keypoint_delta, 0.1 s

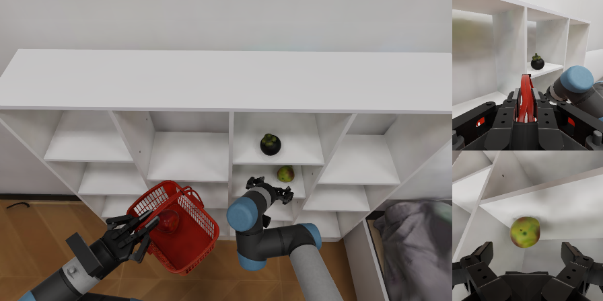R 165 882 438, 45 64 62, -87 14 48, 85. L -184 669 239, 71 6 70, 70 0 -71, 15. Camera 971, 0 84 55, 100 0 0

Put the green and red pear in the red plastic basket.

R501503506505499494500499503 L500500500490500511510500489
